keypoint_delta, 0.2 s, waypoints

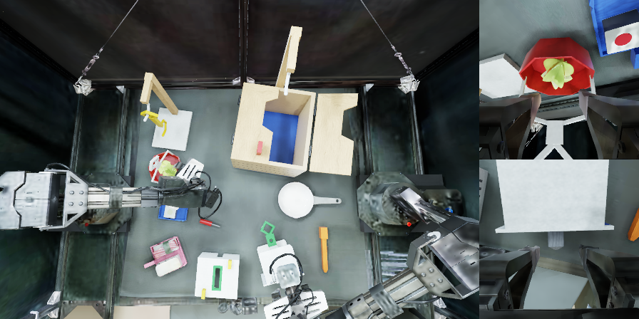R 124 765 -237, -2 99 16, 97 -2 25, 42. L -225 788 91, -51 80 32, -50 3 -87, 39. Camera 881, -2 98 17, 100 2 0

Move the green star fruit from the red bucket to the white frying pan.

R500512495493500496501502500 L499507509498501491502504499
